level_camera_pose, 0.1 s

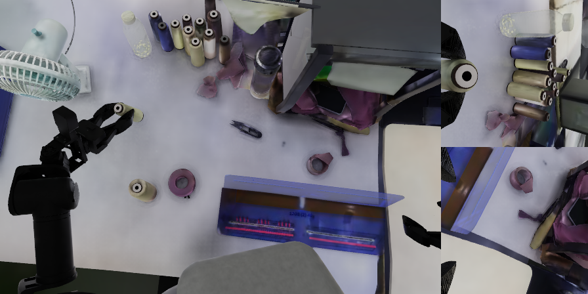R 486 788 47, -19 83 52, 94 0 33, 92. L -276 864 338, 51 43 74, 85 -12 -51, 36. Camera 980, 0 97 25, 100 0 0
R622697262481583552594500533092 L431716335551543574585488449036

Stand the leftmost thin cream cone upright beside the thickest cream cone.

L425716315557545569579493439000
